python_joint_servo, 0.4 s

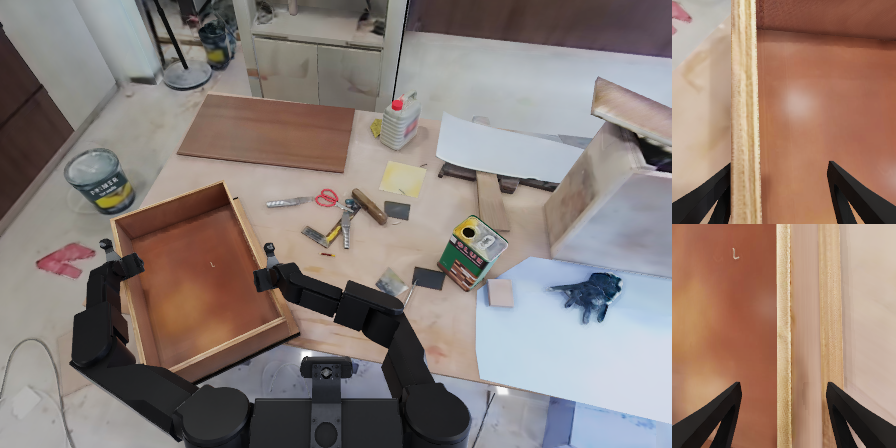R joints -55 -8 73 -71 -73 -44 50, 475 209 137, 29 49 -82, 41 -84 -36, 63. L joints 58 -59 -71 34 97 -8 -38, 529 659 129, 59 8 -81, 38 -90 19, 65. Camera -88 -12 1278, 57 -1 -82, 0 -100 1
right.servo_j([-0.967, -0.147, 1.270, -1.239, -1.270, -0.776, 0.879])
right.gripper.move(0.063)
left.servo_j([1.015, -1.038, -1.234, 0.594, 1.698, -0.135, -0.671])
left.gripper.move(0.065)

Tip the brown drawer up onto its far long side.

right.gripper.move(0.065)
left.servo_j([1.087, -1.073, -1.427, 0.593, 1.835, -0.123, -0.603])
